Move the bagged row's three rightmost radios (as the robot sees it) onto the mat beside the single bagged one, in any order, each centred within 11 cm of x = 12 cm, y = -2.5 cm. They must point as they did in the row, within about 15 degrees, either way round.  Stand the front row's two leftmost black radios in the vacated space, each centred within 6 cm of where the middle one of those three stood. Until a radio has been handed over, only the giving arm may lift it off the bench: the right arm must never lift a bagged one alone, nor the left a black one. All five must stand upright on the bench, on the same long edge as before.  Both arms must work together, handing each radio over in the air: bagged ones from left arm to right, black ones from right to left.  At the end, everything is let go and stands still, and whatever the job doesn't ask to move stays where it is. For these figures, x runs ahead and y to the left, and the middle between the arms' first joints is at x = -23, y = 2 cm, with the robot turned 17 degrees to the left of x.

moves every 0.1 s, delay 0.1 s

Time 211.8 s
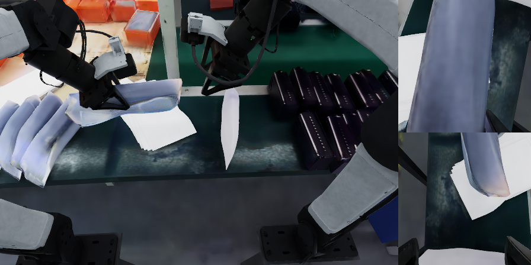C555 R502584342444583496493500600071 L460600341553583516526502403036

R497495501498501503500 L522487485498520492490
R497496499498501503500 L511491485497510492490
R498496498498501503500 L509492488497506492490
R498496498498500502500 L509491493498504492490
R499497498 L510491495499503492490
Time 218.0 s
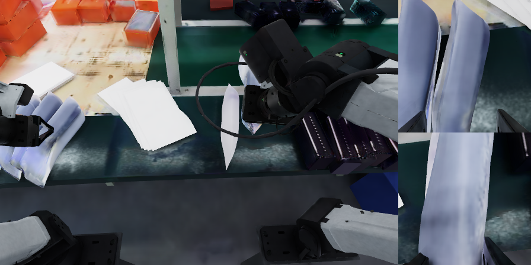C555 R535599333500583555600503495036 L404616332507578562599499490056

R507498506503503495490 L498502499
R504497505503502497490 L499501499
R502498503
R500497502
R499498501
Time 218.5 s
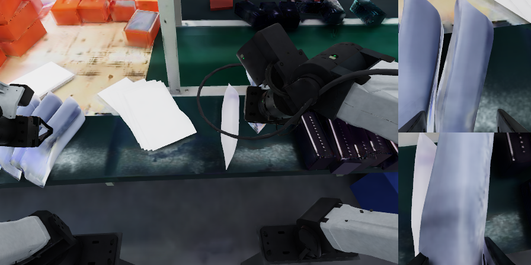C555 R538599334507582557600498492036 L404616332506579561599500490056

hold
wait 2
R500515500 L501504498
R499531500 L502508497
R500544499 L502515497
R499546500 L500517499
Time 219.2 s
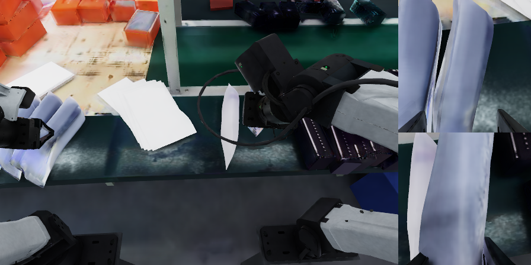C555 R538605334507582557600497492036 L404618331507580560600499490056

R497543503502499502490 L499517504
R495541506503500503490 L499517507
R494536507503499503490 L500516511503500502500
R494531507503499503490 L501516513503500502500
R494523507503500503490 L502516515503500502500
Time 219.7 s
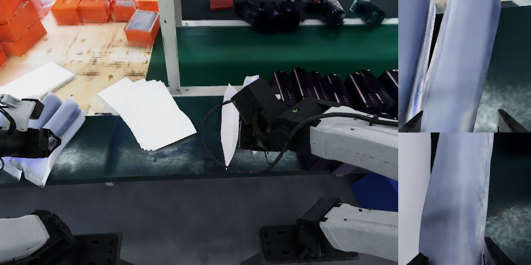C555 R539624332508583555600495492036 L405627331507581559600498490056

R494519506503500503490 L502516516503499501500
R495515505502500502490 L500509513503499501500
R497512503 L499502510503499501500
R498508502 L498498507503499501500
R499505501 L499498506
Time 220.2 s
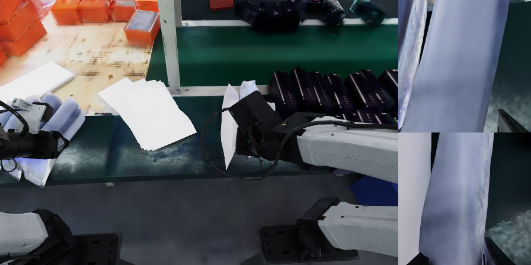C555 R538630334507582558600498492036 L405632334507580559599499490056

R500504500 L500498505
R501504499 L500498505
R501505498 L500498504
R502505498 L500499503
R501503498
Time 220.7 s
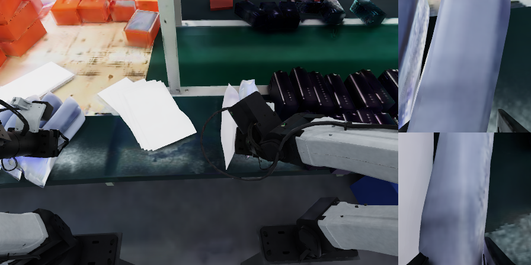C555 R538631334506581558600498492036 L405632335506579561600499490056

R501503498
R501503498
R501503498
R501502498
R501502497
R501502497
R501502497
R501502498
R501502498
R501502497
R501502498
R501502498
R501502498
R501502498
R501502498
R501502498
R501502498
R501502498
R501504498 L500500499500500500460
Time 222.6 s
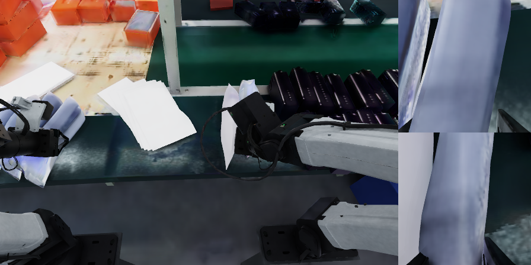C555 R538631335506581559600499492036 L405632335506579561600500491056

R501507498 L500500499500500500460
R502507498499499500514 L501500499499500500463
R504506498499499500511 L501500499499500500463
R503485495498499500510 L503485499499500500463
R498459496 L505469498
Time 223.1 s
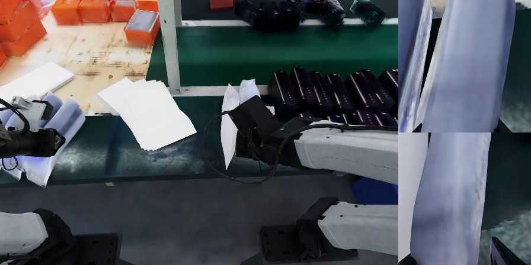C555 R539633333507582557600497492047 L405632335506579561600500491038

R496438497 L516455499500506500490
R496429497503500502500 L523443505503512500490
R495435493500494500500 L536445511505524501490
R495441491499489498500 L548453511505533500490
R490455495499478498500 L559462509504540499490
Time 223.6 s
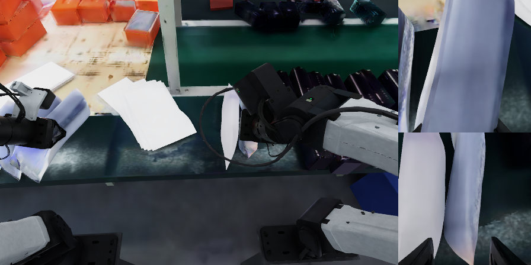C555 R537611333504581559600500494047 L413620334513582556598500478038

R482465498499467499500 L563464508505543498490
R477475502499460500507 L563463509506544497490
R473475506500457501507 L562464510506544496490
R467473508503454503507 L563464509506544496490
R464472509504452503500 L563464508506544495490
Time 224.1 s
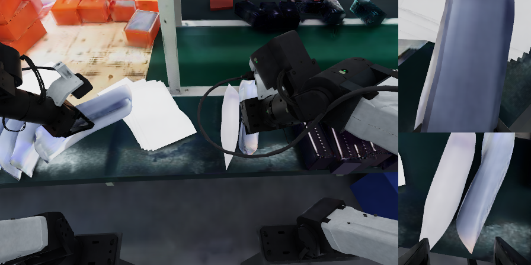C555 R533602333486584552596498529054 L436611335539583539573498431038

R464472509504451504500 L564463506505544494490
R464470509505451504500 L563463505505543494490
R464470507505451505506 L564464503504543493490
R464470505505451505506 L564464500503543493490
R466471504505451506506 L545472498502530492490
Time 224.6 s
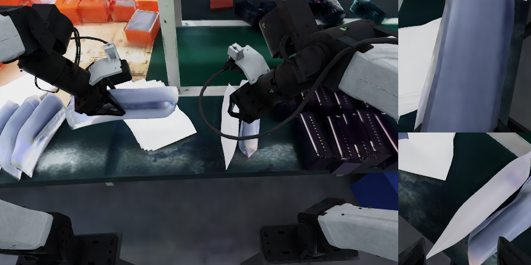C555 R523597337462585536569500573061 L458602339554583513525499403037

R468471503504452506500 L525479495501518492490
R468472501504452506505 L510485492500508493490
R468472500503452506500 L506485496500504493490
R460470501503457507500 L507484500502502493490
R453469503502463507500 L507484502502501493490
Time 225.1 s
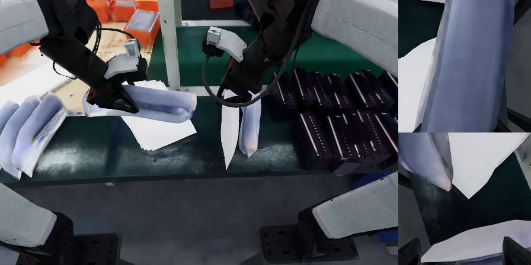C555 R512590342448585510522502598068 L466600337556583501504499400037

R463475498501474506500 L507486503502500493490
R476482492501483506500 L505490501501500495490
R492489488499491505500 L503494500500500496490
R495489491500494505500 L502497500
R494488495501496506500 L501498500
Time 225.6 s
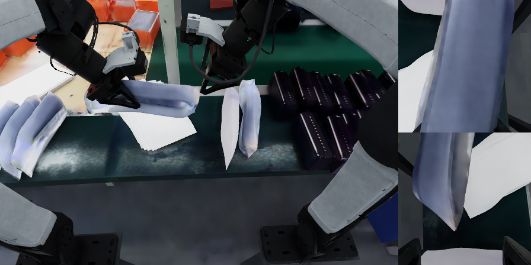C555 R503586343446584498498502600068 L467596338561579502503500400037

R493488497501496506500
R494489498501497505500
R496491499501498504500
R498495499
R499498500
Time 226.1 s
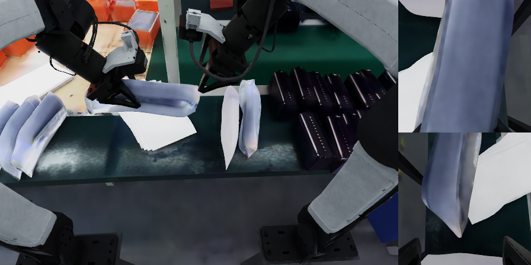C555 R501583342442582496494501600068 L467596338562579502503499400037

hold
hold
hold
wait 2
R489511498501501496500
R478523495501502493500
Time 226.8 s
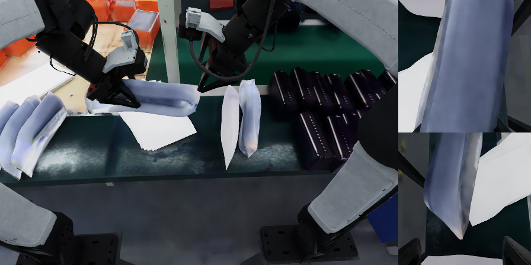C555 R501583342442581495494501600068 L467596338562579502503499400037

R474532496501502493495
R477536500500503495495
R486531507501505497492
R489527509501505498494
R492521507501504498460
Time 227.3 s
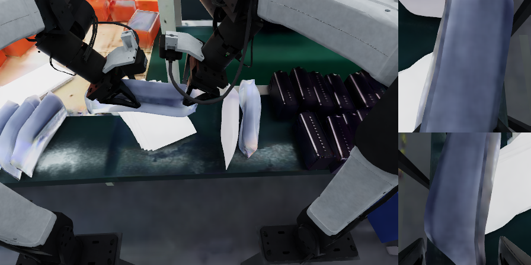C555 R493591339445583495493502600060 L467596338562579502503499400037

R494515506501503498460
R497513505500502497460
R497512504500502497463
R498512503500502497463
R498512503500502497463
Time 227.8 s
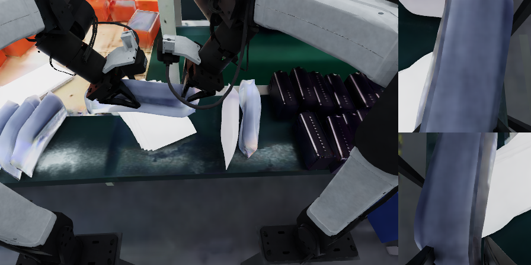C555 R492592340445583496494500600037 L467596338562579502503499400037

R498512503 L500500500501500500520
R499510502 L501499500500500500520
R500509501 L502499500500500499518
L499501498
R498488500502499504490 L498504497
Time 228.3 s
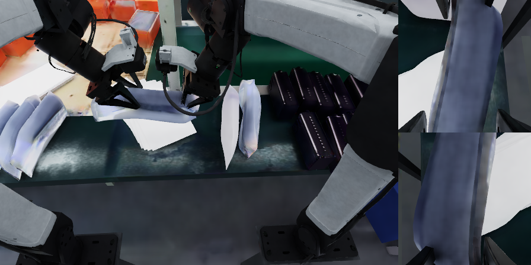C555 R492599340450587495497503600037 L467595339563578503504501400056

R497486500502499505490 L498504497
R497486500502499505490 L486488497
R497486500502499505490 L474473497
R498487500502499504490 L459465498499494502500
R498488500502499504490 L449470496498488502500
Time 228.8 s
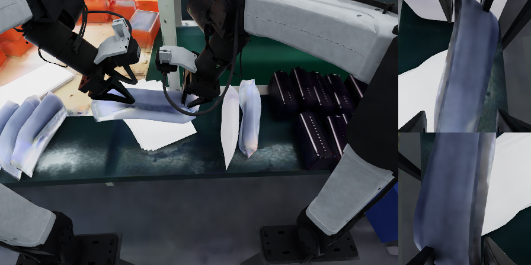C555 R491598340449586496496503600037 L464588340562578506506503400056

R502492500502511503490 L448493491494479501500
R506497500502523502490 L451505491494472500500
R512503499501534501490 L453514494496467500500
R514508502500540499490 L453519500497464500500
R513511507500544498490 L451521507498462501500
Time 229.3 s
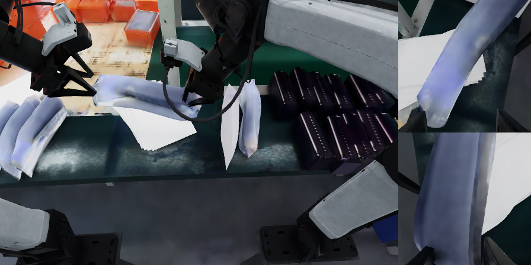C555 R494594338445583508515501599037 L444584338558578525538501408056

R513512511501546498490 L449522510498461502500
R514512514502548498490 L447522511498460502500
R516510515503549498490 L445522511498459503500
R517508516504549499490 L444521511499458503500
R519507517505550499490 L443521511499458503500
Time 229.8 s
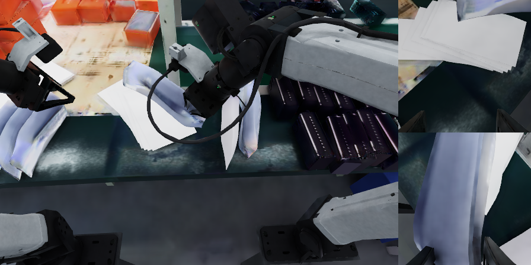C555 R498596335455584530559503581037 L427591338541578547577497437056

R521507516506550498490 L441520510499457503500
R523506516506551498490 L439520510499457503500
R525506515507552497490 L432522510500459504500
R529507513506552496490 L426523509500461504500
R530508513506552495490 L433532508500473504500
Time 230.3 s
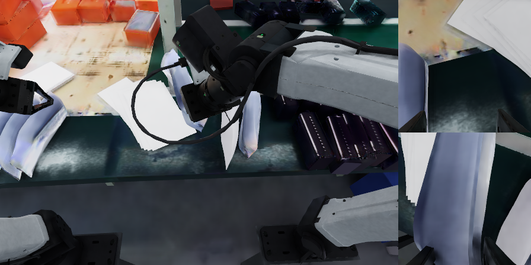C555 R501597334474584547591505541037 L408598341514579560598496481056

R529506513507552494490 L444543508499484504500
R525503514508540493490 L464550505499492504500
R521501514509527493490 L478549504499496504500
R520500514509517492490 L485531504501498505500
R516499514509511491490 L485516505501498506500
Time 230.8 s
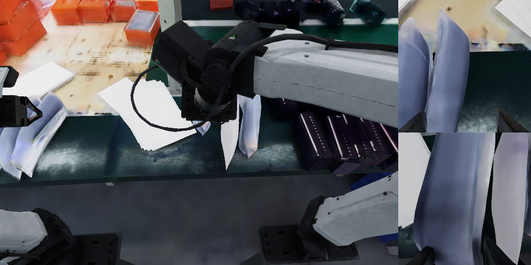C555 R506599334495586551600506500037 L395613342505580560600494499056

R514499513509508490490 L486507505501498506500
R513499514509506490490 L488507502500498505500
R512499513509505490490 L490509500499498504500
R511497511508504492490 L490510499498498503500
R510496509507503494490 L492509498498498502500
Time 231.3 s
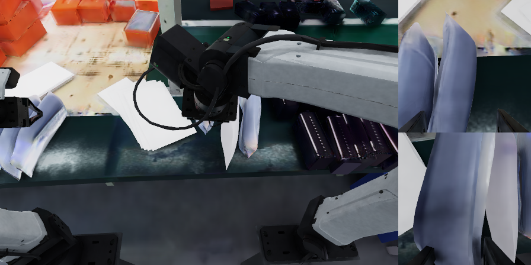C555 R507600335501585553600503495037 L394614343502578562600498499056

R508495507506502495490 L494507498
R506496505504502496490 L497504498
R504498503503501497490
R502499502
hold
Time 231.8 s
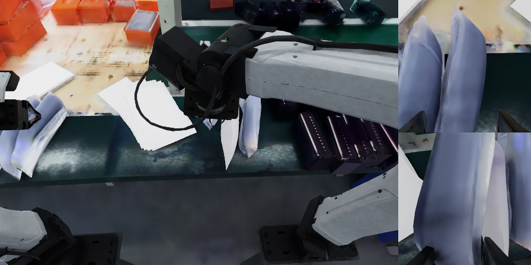C555 R509599337506581558600498492037 L392616343500579561600500501056

hold
hold
hold
R500516499 L501502504
R500532499 L502504508
R500547499 L502505512
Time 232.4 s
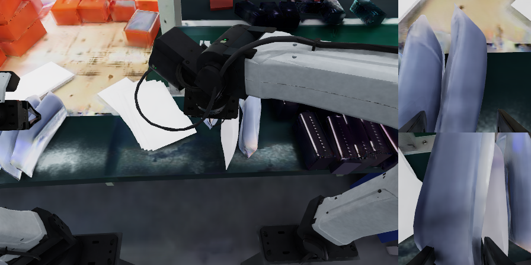C555 R509600337506581558600498492037 L391617343500579561600499501056

R500553499 L501504514
R496551502 L502500513
R494549503502500504490 L501497510
R493541504502500504490 L500499508
R494535503502500504490 L501503507
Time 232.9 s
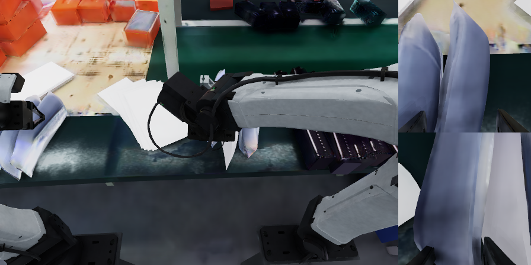C555 R511620336509582556600494492037 L391620345500580560600499501056

R494527503502500504490 L502505506
R496523502502500504490 L503508504
R497519501501500503490 L503510503
R499517500 L503512503
R500513499 L504512502
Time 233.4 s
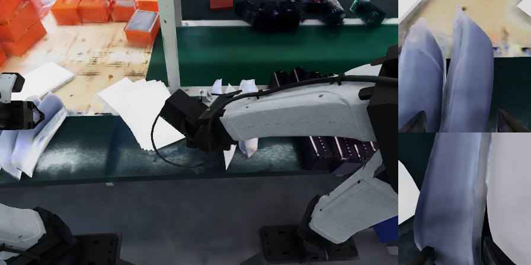C555 R510628337508581558600496492037 L391620346499579562600501501056

R500512498 L504512502
R500512498 L505512501
R500512498 L505512501497500498500
R500512498 L505512500497500498500
R500512498 L506512500497500498500
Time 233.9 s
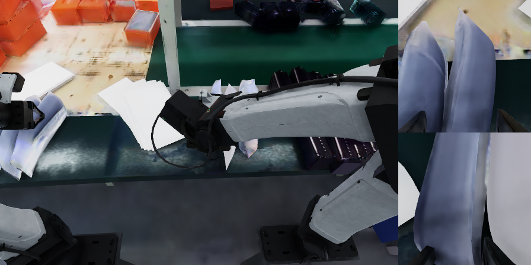C555 R510628337508580559600497492036 L390620347498578563600502501056

R500511497 L506512500497500498500
R499511497498499502490 L506512500497500498500
R499511497498499502490 L506512500497500498500
R500506499497499502490 L506502500497500498500
R500500500497499502490 L506493499497500497500
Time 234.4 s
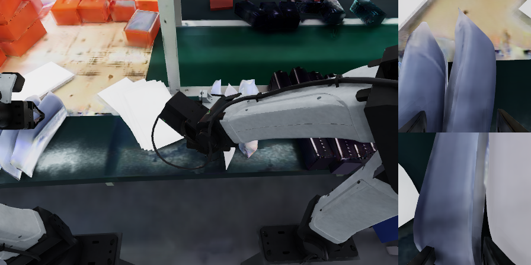C555 R510629338508580560600497491036 L390620347498577563600502501056

R498501500497499502514 L506492506497500497500
R495501499497498502511 L507491514497500498500
R495501499497498502510 L507492522
R497502497496498501500 L506494526
R499503497496499501500 L503494519
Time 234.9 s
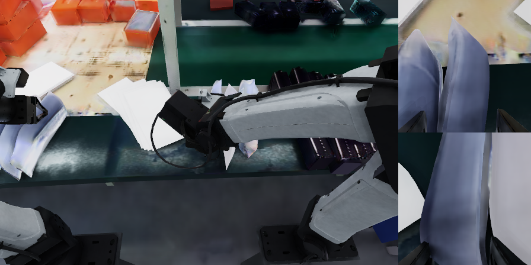C555 R509628338507579561600498491047 L392620350500579561600500499056

R499503497496499501500 L500493512
R499503497496499501500 L499491507
R499503497496498501500 L499490507
R498503497496498501500 L500490507
R499503497496498500500 L500490508
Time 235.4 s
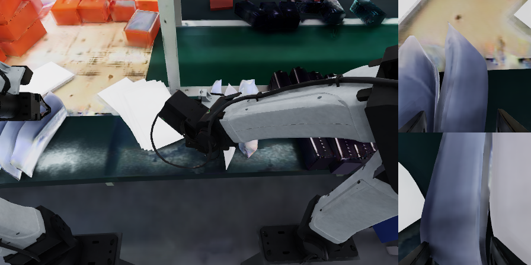C555 R509628338507579560600498491047 L392620352500580560600500500056

R499503497497499500500 L500492506
R499503497 L501496503
R500503497
R500503497
R500502498
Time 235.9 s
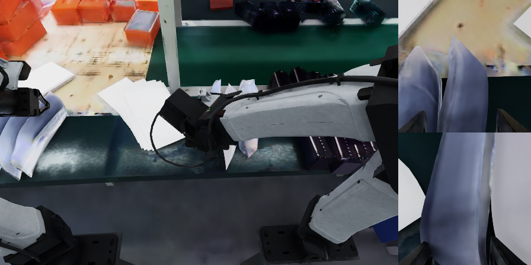C555 R509628338506581559600498492047 L392618354499579561600500501056

R501502498
hold
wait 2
R501481498 L501503502
R500462495 L501506503
R500443494 L501508503
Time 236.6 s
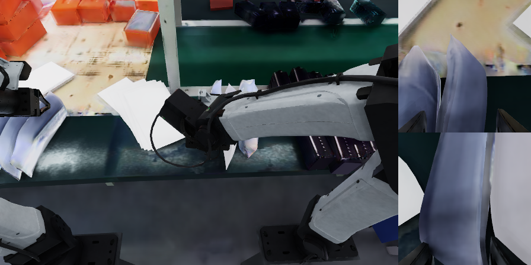C555 R509628337507582557600497493047 L393618354500580561600500501056

R501432492 L500510502
R504433489 L499512500
R509439486 L500514499
R513462487499501496500 L501516498
R515481489499501495500 L501517497
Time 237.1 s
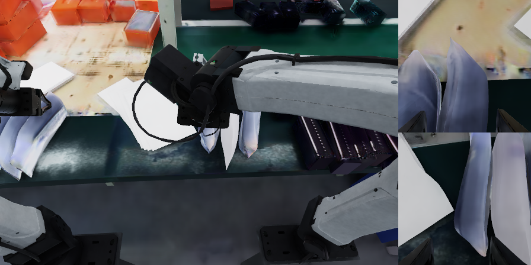C555 R505603337502581559600502494047 L392619355499579562600501501056

R515494492499502495500 L501515498
R510496495500502497500 L501512498
R506494497 L501510498
R504494499 L502509497
R503493500 L502509497
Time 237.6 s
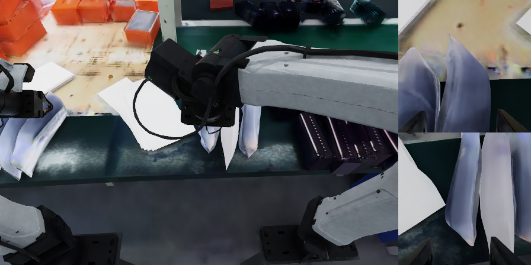C555 R508602334506583556600498493047 L392621356499579562600501501056

R502493501 L501508497
R502494501 L500505498
R501496501 L500504498
R501498501 L500504498
L501503498
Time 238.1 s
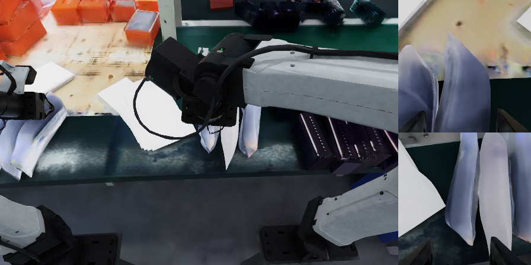C555 R508600334506581558600499492047 L393622355499579562600501501056

L501503498
L501502498
L501502498
L501502498
L501502498
L501502498
L500502498
L500501498
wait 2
L503502496
L506502493
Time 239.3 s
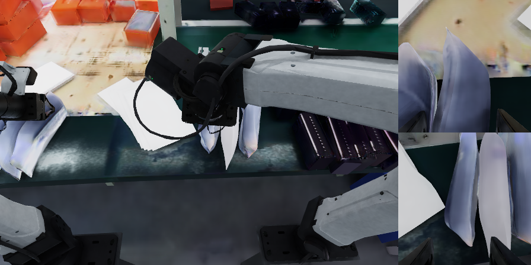C555 R508600334506581558600499492047 L393623355499579561600500501056

L505502485
L502498480
L501494476
L498488477503501502500
L498487478504501502500
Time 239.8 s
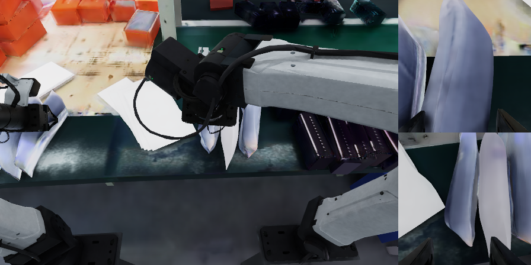C555 R508600334506581558600499492047 L395627347500581558600498502056

L499488479504502502500
L500494482504503502500
L501499486504503502500
L501506494504503502500
L500510501504503501500
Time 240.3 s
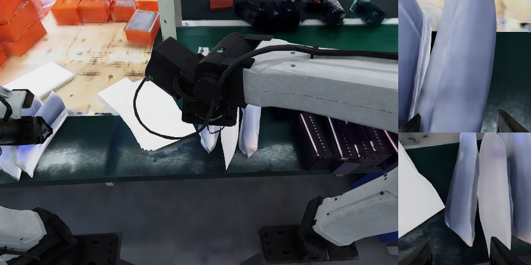C555 R508600334506581558600499492047 L395628339499581558600499503056

L501510506503503501500
L501510508503503500500
L502504507503503500500
L502500505503503500500
L503497504503503500500
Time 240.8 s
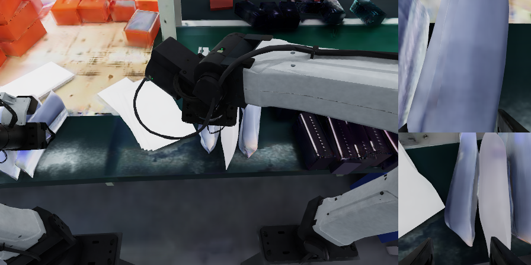C555 R508600334506581558600499492047 L394633339498581559600500503056

L503496504503503500500
L503496504503503500500
L503496504503503500500
L503496504503502500500
L503496504503502500500
L503496504503502499500
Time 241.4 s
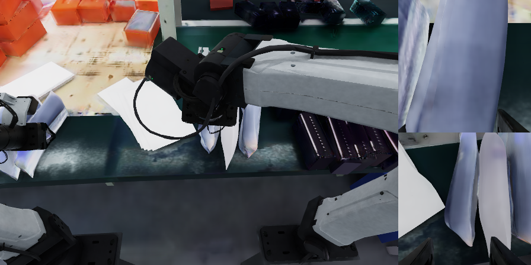C555 R508600334506581558600499492047 L394633339498581559600500503056

L503496504502502499500
L502496503
L501496503
L500496502
L499497502
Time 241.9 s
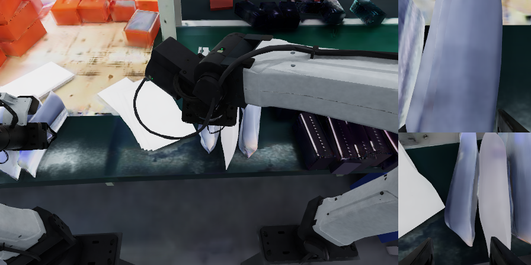C555 R508600334506581558600499492047 L395633340500580560600499502056

L499497502
L498497502
L498497502
L498497502
L498497502
L498497502
L498497502
L498497502
L498497502
L498497502
L498498501
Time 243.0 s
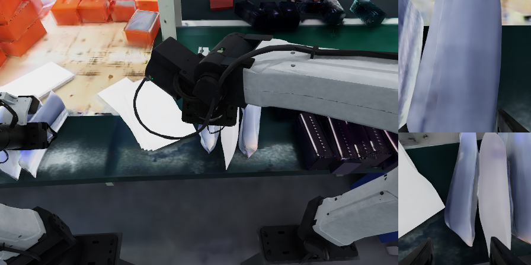C555 R508600334506581558600499492047 L395633340501580560600499501056

L498498501
L498499500501500501460
L498499500501499501460
L499501500500499501463
L499501499500499501464
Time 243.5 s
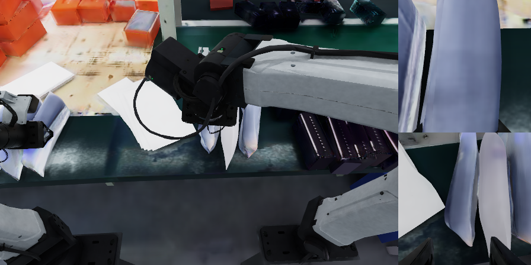C555 R508600334506581558600499492047 L395632340500579561600499501037

L499501499500499501464
L499501499500499501464
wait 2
R498497502500487500500 L501487499
R497493504500475500500 L503472499
R494489505500464500506 L512459500500504500490
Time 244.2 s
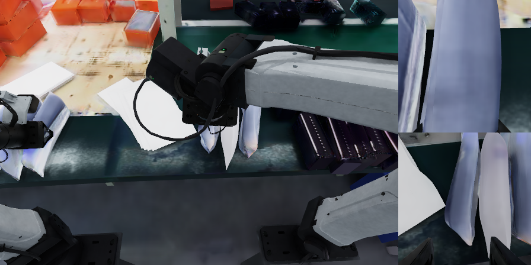C555 R509600334503582558600498497047 L395631340500580560600500501037

R490486508501459500506 L518451503501509500490
R485487507501455500506 L534457503500520499490
R483490506501452499500 L550468499499529498490
R482490504501451500505 L563477496497537496490
R481489503502450501500 L568479495498540496490
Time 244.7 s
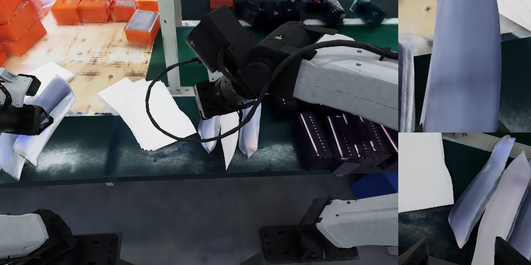C555 R509595337479583552592499540056 L405616340509579560598503482037

R481487502502449502505 L567477497499541496490
R480483502503449503500 L566474497501542497490
R479479503503449504505 L566473497501542496490
R479483501502448503500 L566474496500542496490
R482487499500449502505 L566477495498541495490
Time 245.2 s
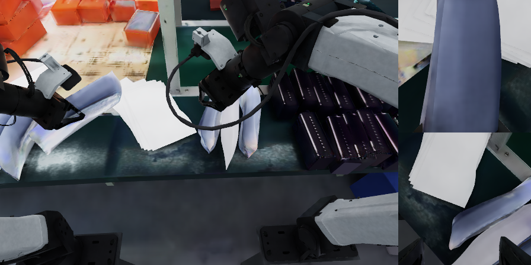C555 R507590340455583534559499581063 L430608340536580547576504436037

R484488497500449502500 L566480493497541495490
R485484497499451503500 L565480491496540495490
R486480498498453503500 L564480490496540495490
R489486495498465504500 L564479490495540495490
R493495489497477503500 L563479489495540495490
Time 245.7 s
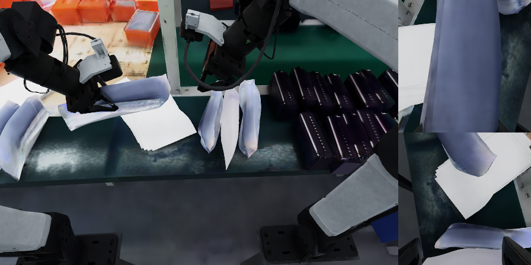C555 R502583345445583508509497600067 L454600341553581523533505406037

R497502484495487503500 L543485488494528494490
R496501489496493503500 L523492486493516494490
R495500495497495503500 L507496486493506495490
R495499497497497504500 L503497489493503495490
R495500499498498503500 L504496492494501495490
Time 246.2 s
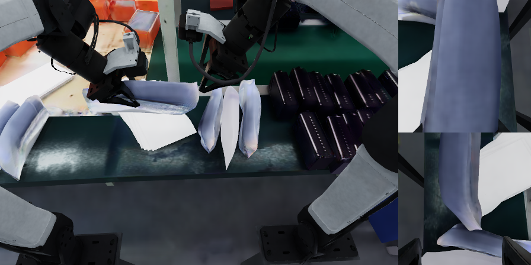C555 R502583342444583498496499600067 L466597339558581506504505400037

R496500501 L504496494494501495490
R498500502 L504496496495500495490
R499500502 L503497497496500496490
L501499498498500498490
hold
